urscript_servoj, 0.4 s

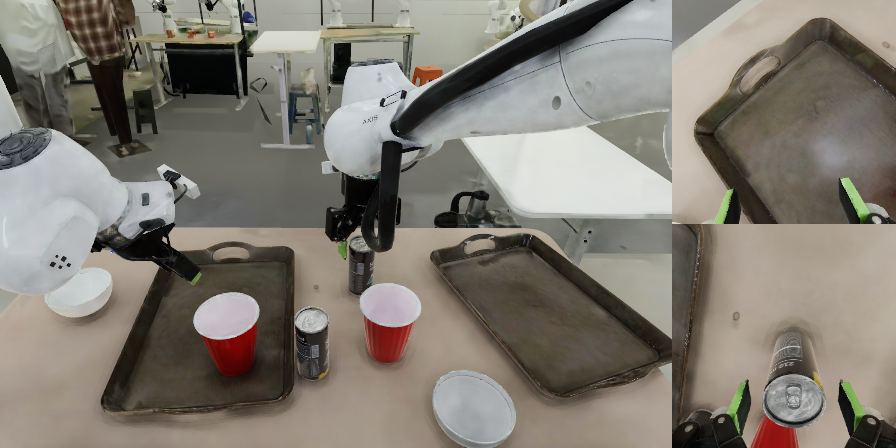R joints 17 18 15 -102 -6 119 10, 549 -87 107, -1 0 -100, 42 -91 0, 81. L joints -19 -17 -1 -158 -1 172 15, 476 248 114, 47 -16 -87, -50 -86 -11, 84. Camera -90 -35 576, 84 0 -54, 0 -100 1
servoj([0.3012, 0.3190, 0.2605, -1.7836, -0.1036, 2.0834, 0.1745]) # right
rq_move(9) # right
servoj([-0.3350, -0.2924, -0.0099, -2.7534, -0.0205, 2.9933, 0.2601]) # left
rq_move(0) # left

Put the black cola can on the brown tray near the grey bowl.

servoj([0.3020, 0.3200, 0.2592, -1.7865, -0.1049, 2.0879, 0.1750]) # right
rq_move(131) # right
